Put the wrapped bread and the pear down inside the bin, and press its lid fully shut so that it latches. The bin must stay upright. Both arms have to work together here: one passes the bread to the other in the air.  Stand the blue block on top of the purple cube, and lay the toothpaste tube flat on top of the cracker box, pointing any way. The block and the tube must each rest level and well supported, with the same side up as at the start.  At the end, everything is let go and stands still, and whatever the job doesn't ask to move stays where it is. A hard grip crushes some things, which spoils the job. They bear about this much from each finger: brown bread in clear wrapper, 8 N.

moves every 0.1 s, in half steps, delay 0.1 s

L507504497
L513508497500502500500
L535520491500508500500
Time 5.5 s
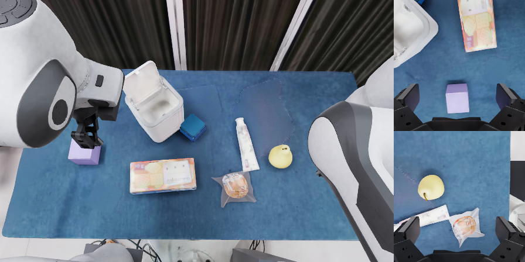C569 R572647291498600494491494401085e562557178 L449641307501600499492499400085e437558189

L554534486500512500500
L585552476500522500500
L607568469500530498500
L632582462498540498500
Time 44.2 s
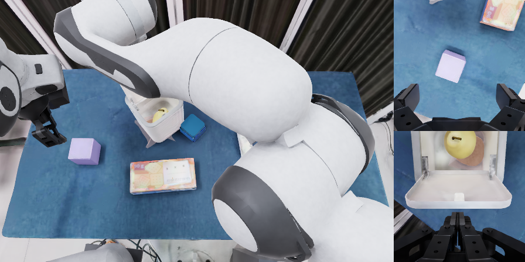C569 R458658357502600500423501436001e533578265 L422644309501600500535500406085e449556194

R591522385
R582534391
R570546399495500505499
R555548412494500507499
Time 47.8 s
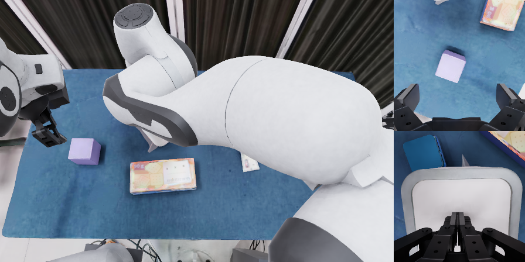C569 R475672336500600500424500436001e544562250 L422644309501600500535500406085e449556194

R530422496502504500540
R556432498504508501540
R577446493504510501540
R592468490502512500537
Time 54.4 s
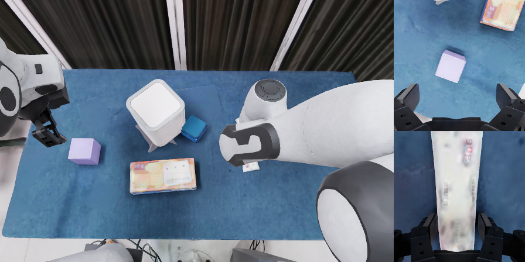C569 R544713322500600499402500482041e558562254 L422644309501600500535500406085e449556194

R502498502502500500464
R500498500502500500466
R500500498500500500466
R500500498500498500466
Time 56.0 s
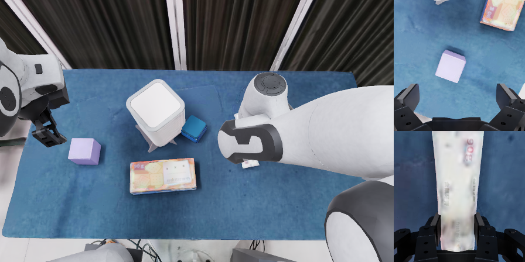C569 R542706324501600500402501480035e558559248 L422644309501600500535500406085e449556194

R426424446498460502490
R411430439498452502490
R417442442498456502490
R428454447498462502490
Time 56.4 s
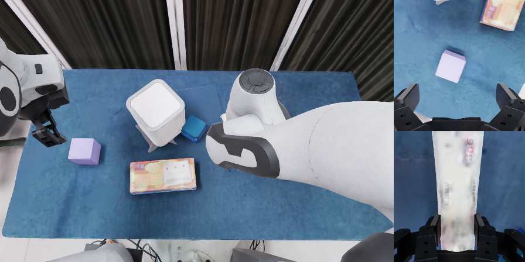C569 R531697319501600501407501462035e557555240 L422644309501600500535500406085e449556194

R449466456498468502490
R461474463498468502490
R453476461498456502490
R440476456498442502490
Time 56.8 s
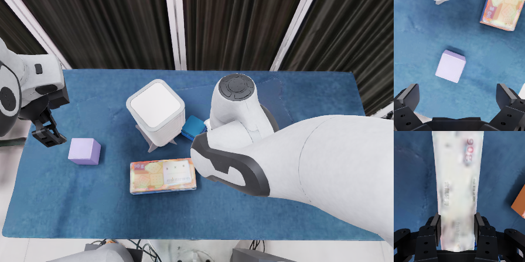C569 R521694315501600501416501446035e555554235 L422644309501600500535500406085e449556194

R410474443498424502490
R388474434498410502490
R366474423498400500490
R354476420496396499490
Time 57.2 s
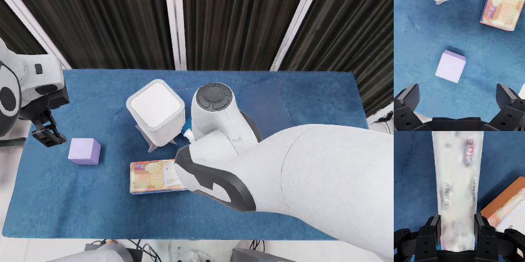C569 R508694308500600501442501418035e553554234 L422644309501600500535500406085e449556194

R355478424496404499490
R361480434498412500490
R382486451498430500490
R400492463497446497490
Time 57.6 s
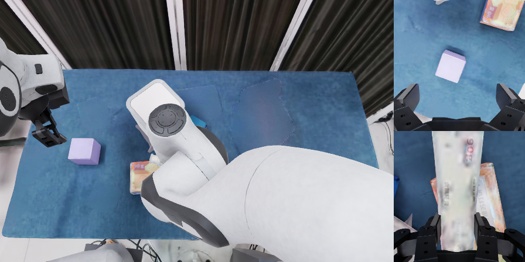C569 R486692296499600502486502401035e549554232 L422644309501600500535500406085e449556194

R429498478497464497490
R449502489495474497490
R471502500497484497490
R485500505497490497490
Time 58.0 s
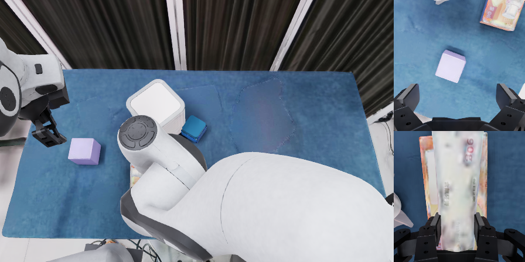C569 R475691291499600502505502400035e546555232 L422644309501600500535500406085e449556194

R492498506497494497490
R495496505497494497490
R495494505497496497490
R497494505497496497490
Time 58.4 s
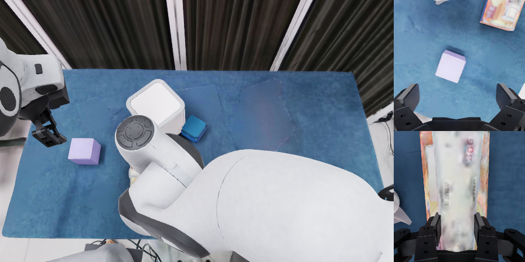C569 R474692291499600501506501400035e545555234 L422644309501600500535500406085e449556194

R495494505
R495498503
hold
hold
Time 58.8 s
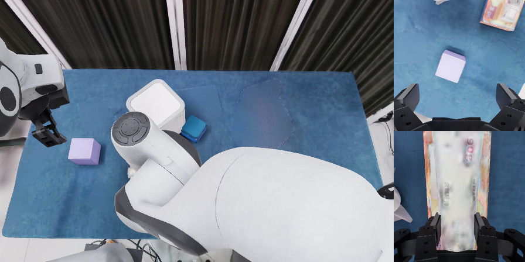C569 R473691291500600500508500400035e545555234 L422644309501600500535500406085e449556194

hold
hold
hold
hold
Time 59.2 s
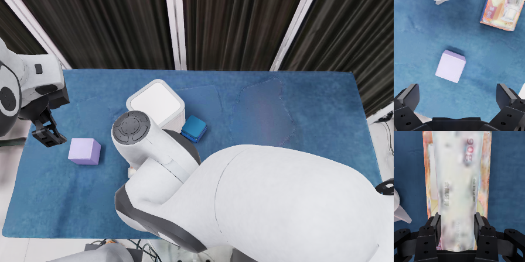C569 R474691291500600500508500400035e545555235 L422644309501600500535500406085e449556194

hold
R510498500
R520498502
R546498504
R571498504
R594496503
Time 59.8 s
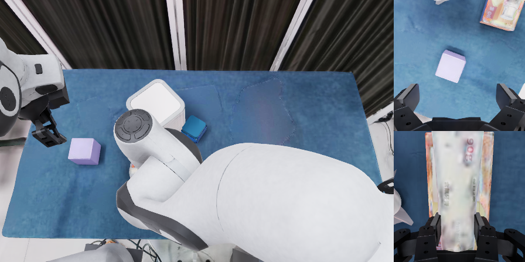C569 R476692293500600499509499400035e546555235 L422644309501600500535500406085e449556194

R607492499
R593490496
R576492492505504503490
R545508490505504505490
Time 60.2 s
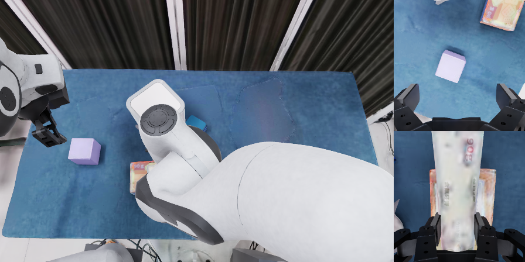C569 R488693295502600498510498400035e548554233 L422644309501600500535500406085e449556194

R523526489505504505490
R512534490503502505490
R508542494
R507542497
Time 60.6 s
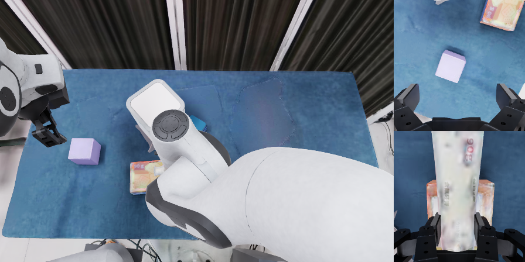C569 R491696294501600499510499400035e549554233 L422644309501600500535500406085e449556194

R506540499
R506530499
R504518501504506501490
R502510500504506501490
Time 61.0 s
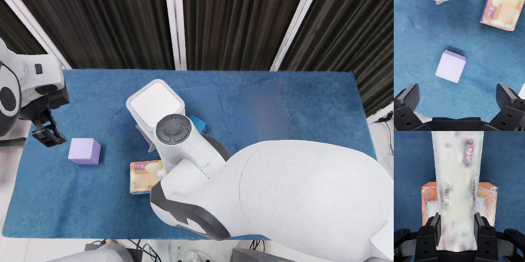C569 R492701293501600498511498401035e548555237 L422644309501600500535500406085e449556194

R502504500504506501490
R502502500504506501528
R502502500504506501528
R502502498504506501528
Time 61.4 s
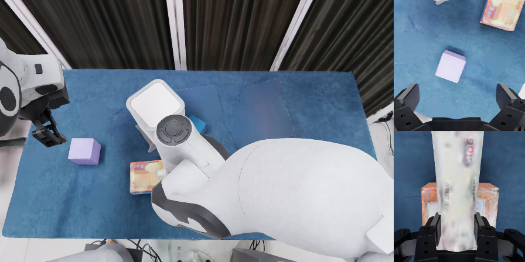C569 R492701294501600499510499401039e548556237 L422644309501600500535500406085e449556194

R503502497502504500519
R504502493500502500508
R504502493
R503500497
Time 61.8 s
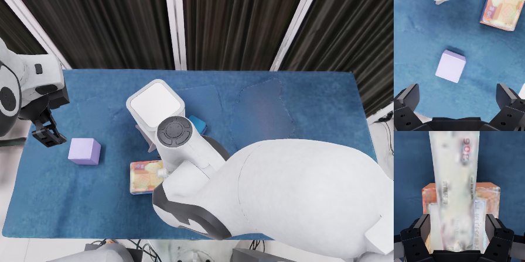C569 R492702294500600500508500400062e548556237 L422644309501600500535500406085e449556194

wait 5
R500488500
R500478500
R500448500 L510500502
R500420500 L518500504500502502500
R509398498500500500523 L545500510500506502500
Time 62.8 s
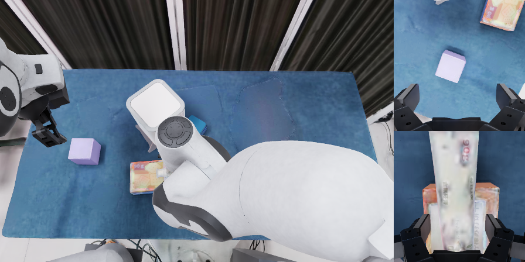C569 R492700294500600501508501400062e548555235 L422644309500600500535500406085e449556194

R513386497500498500523 L570500518499510504500
R537394498498496502520 L609500527501518504500
R560408499498496502509 L638500535501526504500
R599420506496496501500 L663500543501534506500
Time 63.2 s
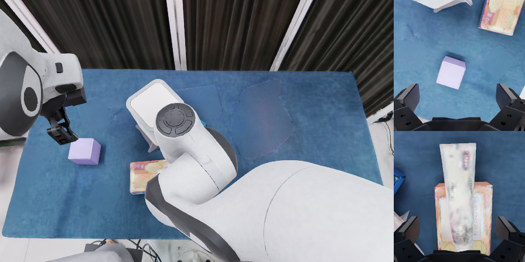C569 R494686296501600502506502400085e553551223 L431644310497600500529501404085e449556194

R631428511 L676498548501540506500
R659426513 L685500554500546508500
R671420514 L688504559498550508500
R674414513 L679522559496554509500
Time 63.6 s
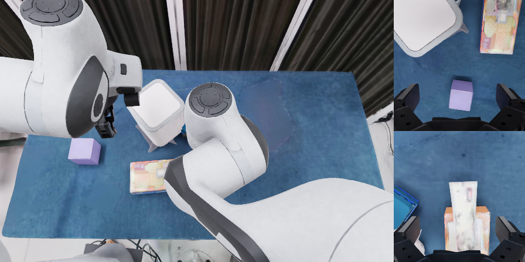C569 R516674300502600501506500400085e561550210 L459644316490599505505505400085e449555198

R672412510499496504500 L672540557493556511500
R670412510499494504500 L652570555493556513500
R670414512500494502500 L634594553495558515500
R671416514500494500500 L616624551495556515500
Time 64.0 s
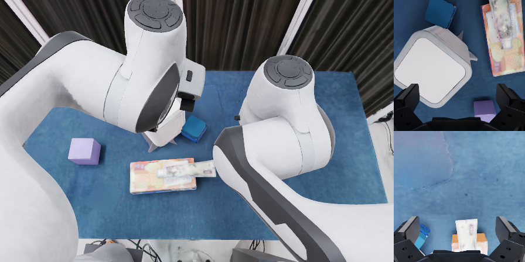C569 R538663303499600500506500400085e566551199 L481649321486599508481505402085e450552208

R673416516500494498500 L602646546495556515500
R671414522498494498500 L590654539495548511500
R671410524498494498500 L584654535494540509500
R665414525497494497500 L573634531494530507500
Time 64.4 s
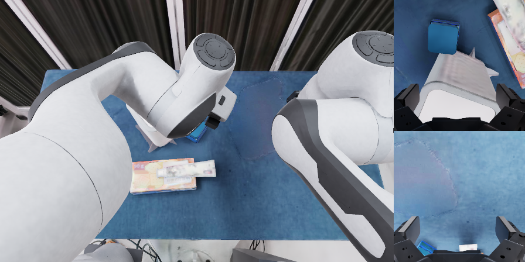C569 R563652306499600502505502400085e569552191 L495669325481597513455503411085e452551228

R658416525497494497500 L563612531495522505500
R634430522497492497500 L551580528497516503500
R614442522495492497500 L537554527498510502500
R582462518493492496500 L523528524500506502500
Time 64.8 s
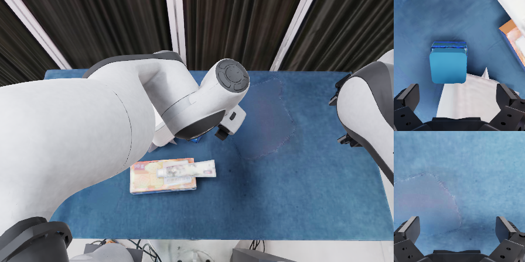C569 R586640309499600504505504400085e569553191 L502686327480597512445500416085e452554247

R560476516491494496500 L514510522
R536488512490494498500 L506502520
R523496509492492498500 L504500517
R517498506492492498500 L503500515
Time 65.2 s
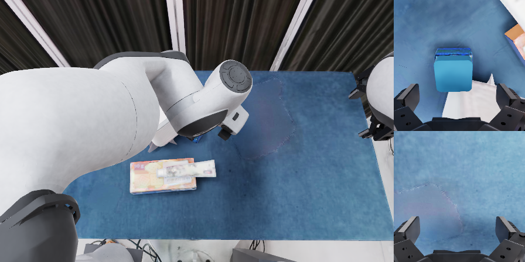C569 R593636311499600503505503400085e570552192 L505688328481597512444499417085e453555251

R514498503492492498500 L501502515
R514496503494494499500 L501502513
R514496503494494499500 L500504508
R513496505495494497500 L499506504
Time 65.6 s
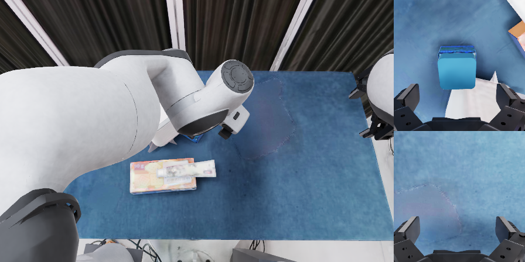C569 R594636311499600502506502400085e570552194 L505687329480597514444500417085e453555251

R509498504497496497500 L500504502
R505500503
hold
hold
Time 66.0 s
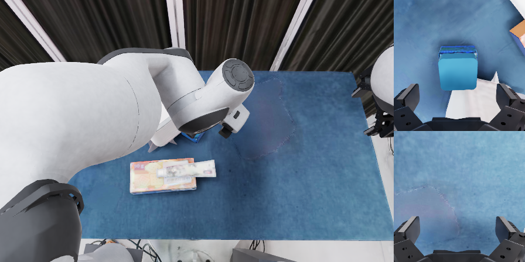C569 R595636312500600500508500400085e570551196 L505688330480597513444499417085e453556253

R497500497
R497498497
R499498496
R499498496
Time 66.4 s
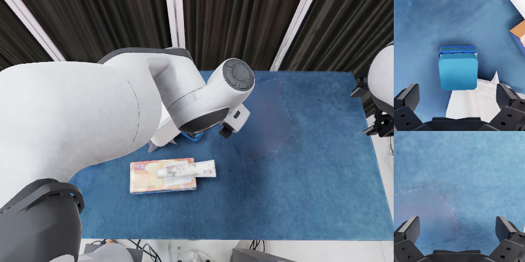C569 R595636312500600500509500400085e569551196 L505688330480597513444499417085e453556253

R499498496
R499498496
R499498496
R498498498
R498498498 L496504499
R498498498 L496512501
R498498498 L491534502
R498500498 L488556506
R498500498 L487580505498498498500
R499502496 L490600506497496495500
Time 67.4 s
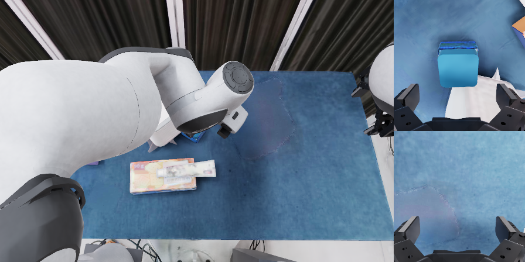C569 R595636312500600500509500400085e569551196 L503690331478596515444499417085e453557255

R499502496 L495598505495496495500
R499504496 L497590505495498495500
R498504498 L502574509497498493500
L505562513499500494500
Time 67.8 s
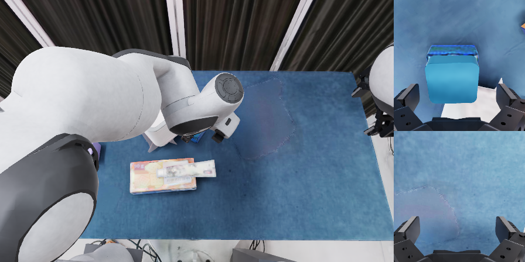C569 R595636312500600500509500400085e569551196 L500704331477597513445498416085e453561264

L508550512
L508542510
L510530508
L511520507
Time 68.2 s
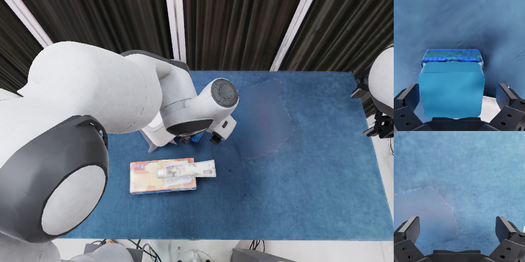C569 R595636311500600500509500400085e569551195 L499709332478597513445499416085e454564268

L511514507499500496460
L511510507499500496460
L511510505499500496460
L509510504499500496460
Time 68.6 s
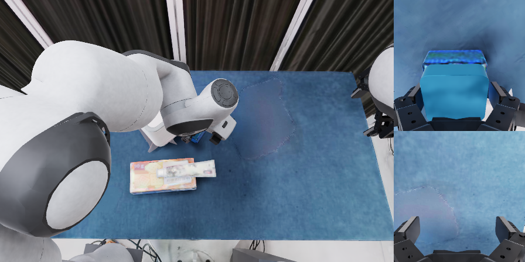C569 R595636311500600500509500400085e569551195 L499710333478597513445499416062e454565269

L508512502499500496460
L508514502499500496460
L508514502499500496460
L508514502
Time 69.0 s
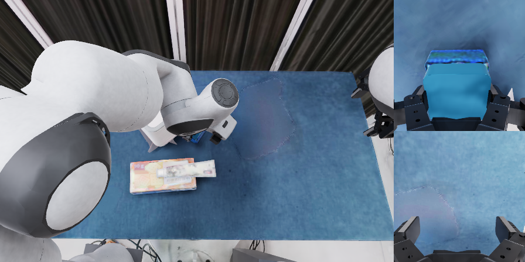C569 R595636312500600500508500400085e569551195 L499709333478597513445499416056e454564269

L508512502
L508512502
L508512502
L510504500
L515494497
L519470488
L523444479
R490504498500500500479 L516416458499498496490
R482508496500500500479 L498394438498496498490
R455518492500500500482 L461380409500492502490
R431526488 L427376385499488504490
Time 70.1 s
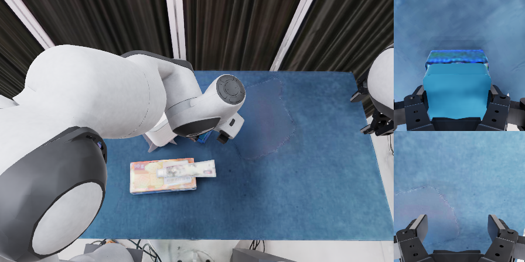C569 R594637312500600500508500400066e569552195 L505702330482598512447501415056e454561262

R395538483 L397374364501484506490
R368548476 L379374354503480507490
R343558469 L366386365505478507490
R327564465 L362398377505476507490
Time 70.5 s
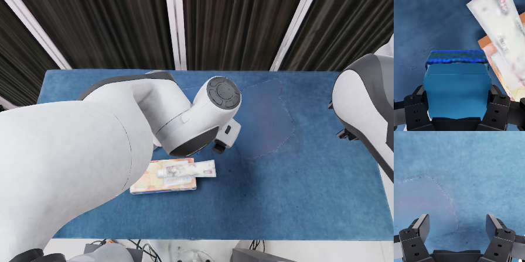C569 R581642310502600500509500400064e569552193 L497687314481598508455499411056e452552237

R320568463501500506500 L356422402505476505490
R320568463500502508500 L353444424504474501490
R324568464500502508500 L341472452500472498490
R325568465498502508500 L330492472499470496490
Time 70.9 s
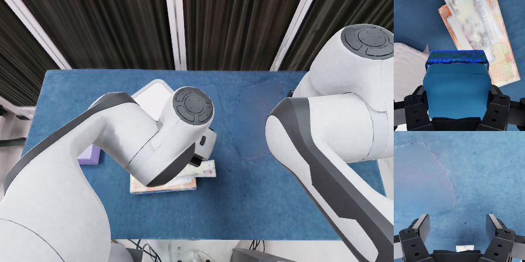C569 R556652305503600501509501400064e568552191 L478675303476597508467500406056e447551209

R325570467499502506500 L319510492497470495490
R324574471497502505500 L312520507497470497490
R321578474495502505500 L307526518500474500490
R319584476492502506500 L308528524500476502490
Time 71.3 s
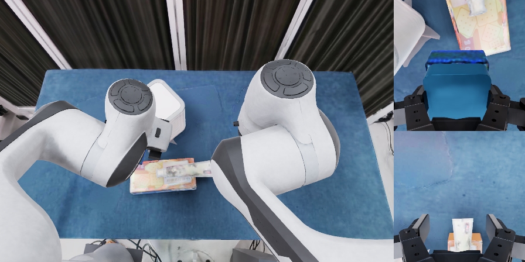C569 R528662299503600504510504401064e565552194 L449675305476597504485500401056e446553203

R322584478490502506500 L321530523500480500490
R328580482488502506500 L333534522498482500490
R347568488488504508500 L361534518496488499490
R364558492488504508500 L385530517494492499490
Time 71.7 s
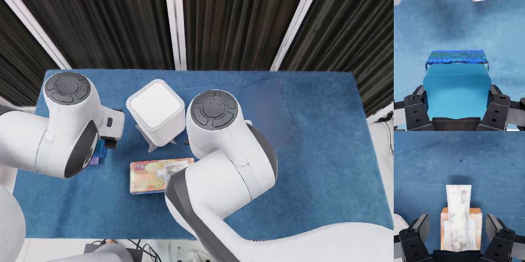C569 R508671294503600505510505401064e561550203 L426678308476597503495502400056e447552208

R398546497488504506500 L418522516494496499490
R424534501488504506500 L444516514
R450524505491502504500 L468512507
R466516507493502503500 L483508502
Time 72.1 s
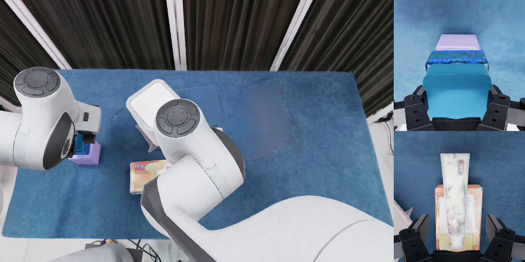C569 R496677293501600503510503401064e556550212 L414681311476597501500501400056e445550217

R474512506493502503500 L488504497
R478510505493502503500 L491502494
R478510505493502503500 L491500494
R479510503493502503500 L491502494
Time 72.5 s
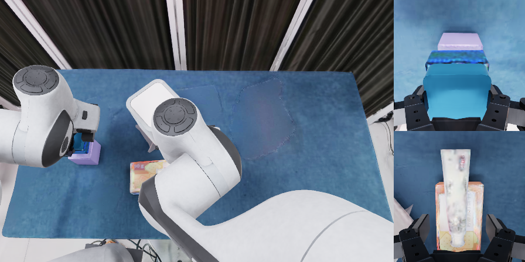C569 R495677293501600503509503400064e556550214 L413681312477597500500500400056e445550219

R479510503493502503500 L491502494
R483508502 L493502494
R492506500 L497502495
hold
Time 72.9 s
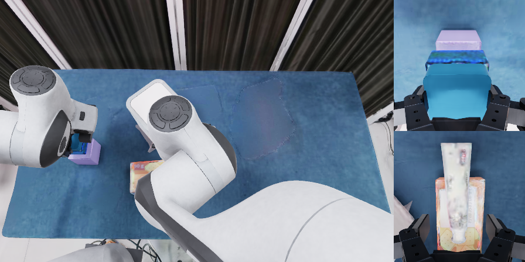C569 R492678294500600501509501400064e555550217 L412681311476597500499500400056e445550219

R502498498 L505502497
R505494497 L505502497
R505494497 L502500498
R505494497
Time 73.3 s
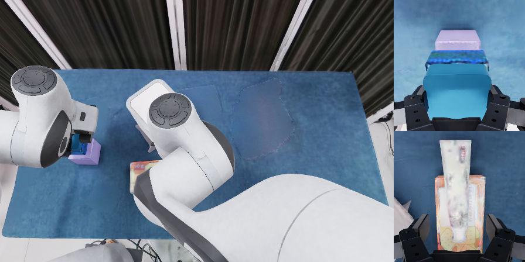C569 R491679294500600500508500400064e554551218 L412681311476597500498499400056e445550219

R505494497
R505494497
R504494499
R504494499
R504494499
R504496499
R504498499
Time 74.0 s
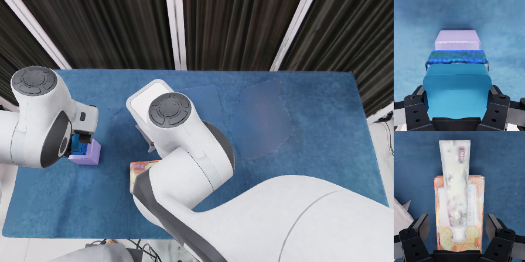C569 R491678294500600500508500400064e554551218 L412681311476597500498499400056e445550219

R504500499
R505502497
R505504497
R503504497
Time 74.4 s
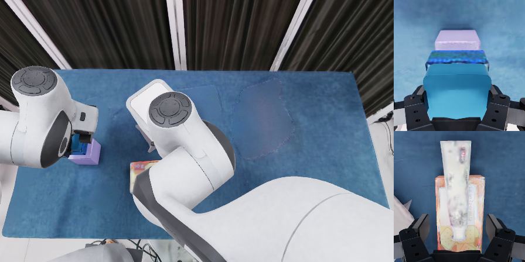C569 R492678294500600500508500400064e554551217 L412681311476597500498499400056e445550219

R502502498
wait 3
R500508502
R500516502
R500538502502498500500 L500506500
